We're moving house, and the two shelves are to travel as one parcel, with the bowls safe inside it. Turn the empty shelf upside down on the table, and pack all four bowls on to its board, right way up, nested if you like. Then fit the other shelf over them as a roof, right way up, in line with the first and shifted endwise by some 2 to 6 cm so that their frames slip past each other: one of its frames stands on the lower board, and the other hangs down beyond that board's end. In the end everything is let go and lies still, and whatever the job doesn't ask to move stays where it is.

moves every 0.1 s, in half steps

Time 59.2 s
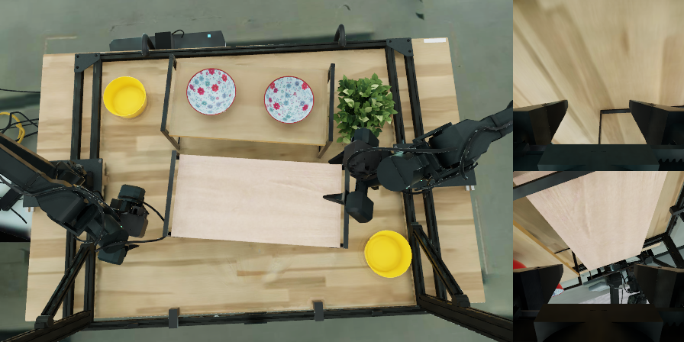C579 R531693283426567498477472407080 L420744260534593485524507597080

R506502490513490501471 L502498500505512495470
R510506481525478500471 L503496497510526491470
R513508476531472501482 L505494497514532488481
R513508476531472501500 L505494495516532488500
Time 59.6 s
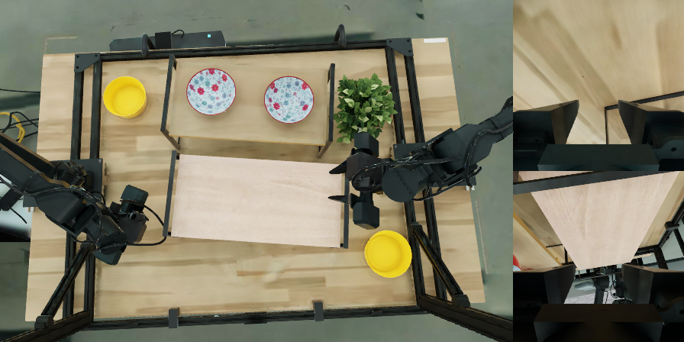C579 R533694280426567498491487401052 L421744260536592486540498592050

R513506476531474501500 L505494495515532486500
R510508475531474501500 L505494497514532488500
R511508477531474501500 L503496497514532488500
R513508476531474501500 L505494497516532488500
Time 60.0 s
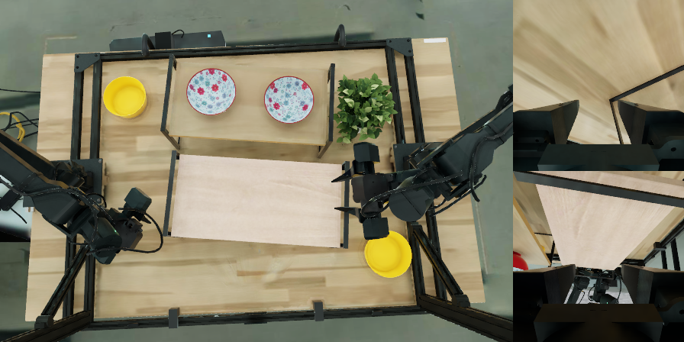C579 R535695275426567499510509401052 L422742259541590486559486580050

R513508476531472501500 L505496497518530487500
R511510477531472501500 L505496497518530489500
R513510478531472501500 L505494495516530490500
R513510476531474501500 L505494497516530490500
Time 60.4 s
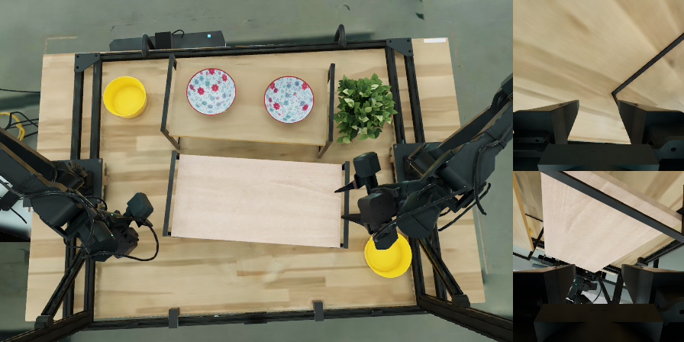C579 R538697270426567499528529409052 L423741258545589487572472563050

R513510476533474500500 L505496497518530487500
R513510476533472500500 L505496497518532487500
R513510476531472501500 L505496497518530489500
R511510479531474501500 L505496497518530489500
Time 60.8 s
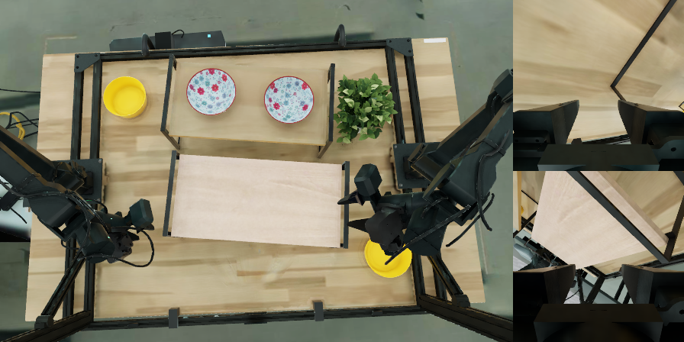C579 R540699266426567500544548424052 L424740257549586488581460542050

R513512478531474501500 L505496497520530489500
R513510476531472501500 L505496497520530489500
R511510477531472499500 L505496497520530491500
R511510479531472499500 L508494498520528491500
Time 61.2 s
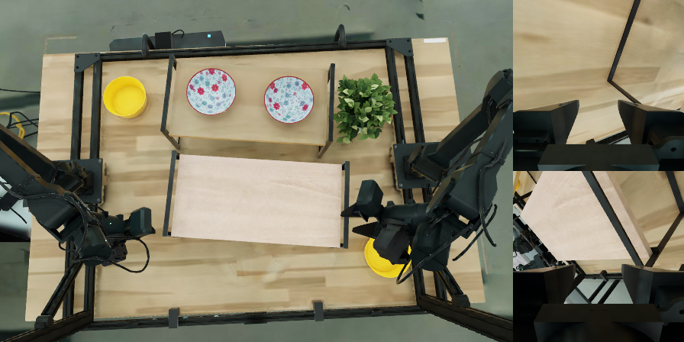C579 R543701261426568500557562446052 L425739257552584489585450518050

R513510478531472501500 L507494496520528489500
R511510477531474501500 L507494496520528489500
R511512477531474501500 L505496497520530491500
R511510477531472499500 L506496499520528491500
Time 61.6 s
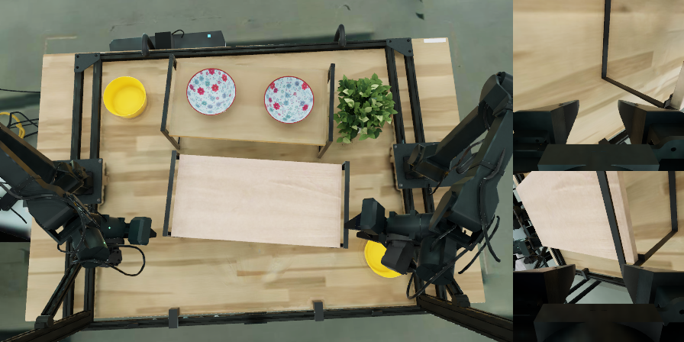C579 R545703257426567500565571471052 L426738256556582489582443494050

R511510479531472499500 L508496498522528490500
R509510479531472501500 L508496498522528490500
R507512480531474501500 L508494498522528490500
R507512480533474500500 L508494498522528490500
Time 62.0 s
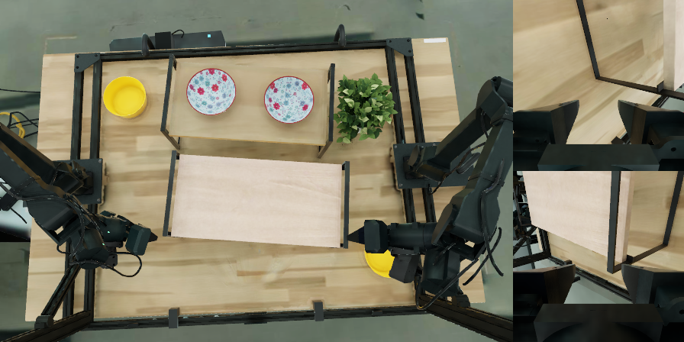C579 R547705253426568501568574500052 L428737256559580490575441470050

R507514480531472499500 L508494498522528490500
R508514482531472499500 L508496498522528490500
R508516484531472499500 L506496499524526490500
R508518484531472499500 L506496499524526490500
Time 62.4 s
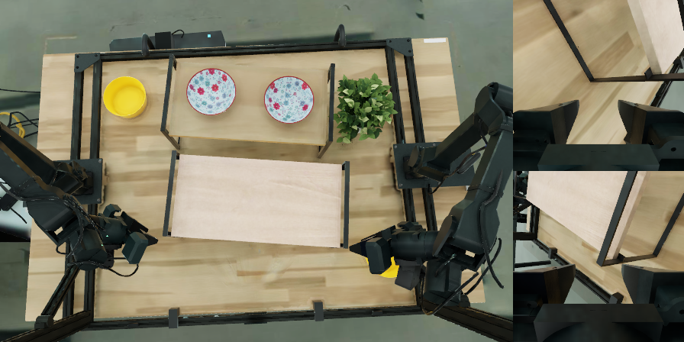C579 R548708249427568501566570528052 L429736256563577491563443447050

R505520488531474499500 L508496498524526490500
R505522488531474499500 L510496498523526492500
R506524490531472499500 L508496500525526492500
R506526490533472498500 L508496500525526492500
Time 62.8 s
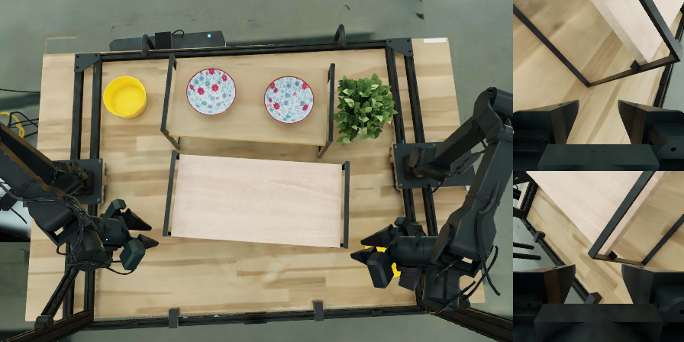C579 R549713247427569502559560554052 L431735255566575492548450428050

R504528493533472498500 L508498500525526492500
R503528495531472499500 L508498500525526492500
R501530498529474499500 L506498499525524492500
R502528500526476498500 L506498499523522492500
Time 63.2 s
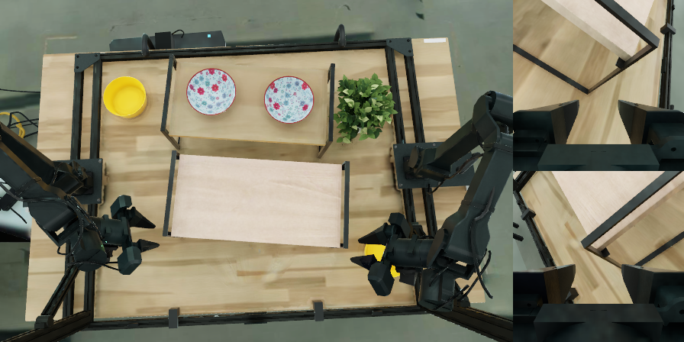C579 R550718247428569503547546575052 L432735255568573492531461413050

R502522500520484499500 L506498499515516494500
R500518500518486500500 L506500499514514497500
R500520500518484498500 L504500501516514496500
R500520502518484498500 L506498499515514494500
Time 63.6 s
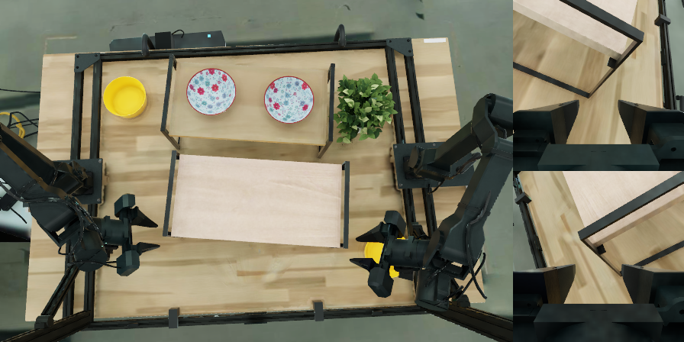C579 R550722247428569504539535585052 L433734255570571493521470407050

R502516501512488499500 L504500499511510495500
R502514500510488500500 L504500499510510498500
R500514500512488499500 L502500500512510497500
R499512502514488499500 L504500499512510497500
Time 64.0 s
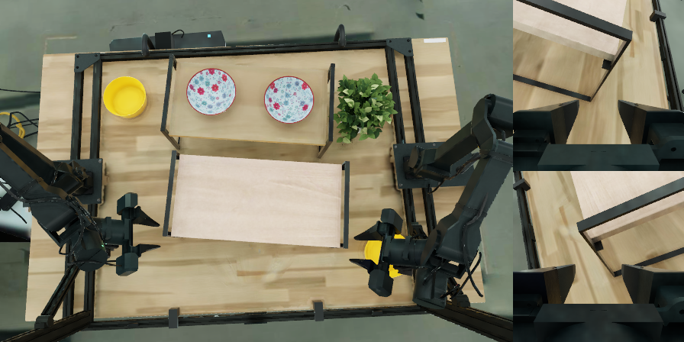C579 R550725247428569504532527591052 L434734255571570493513477404050

R500512502512490499500 L502502500510508498500
R500512502510490498500 L502502501510508498500
R500510502508494498500 L502502500506506499500
R500508502508494498500 L502500500506506499500
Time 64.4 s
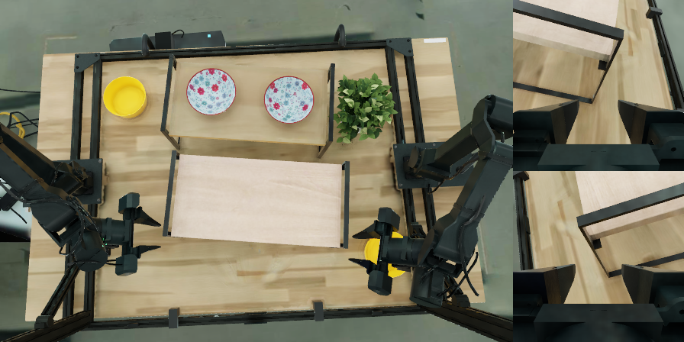C579 R550726248429570505527521594052 L435734255572569493509482402050

R500508500508492500500 L502500500508506498500
R498508500508492500500 L502502500508506498500
R500508500508492498500 L502502500508506498500
R500508502506494499500 L502502501508506498500
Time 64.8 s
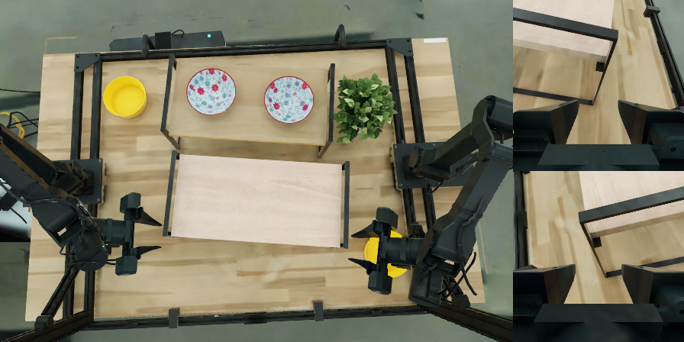C579 R550728248429570505522516596052 L435734255573568494504486401050

R500508502506494499500 L502502500506506499500
R500506500506494499500 L502500500506506499500
R500504500506494499500 L502500500506504499500
R500506502506496499500 L500502500504504499500
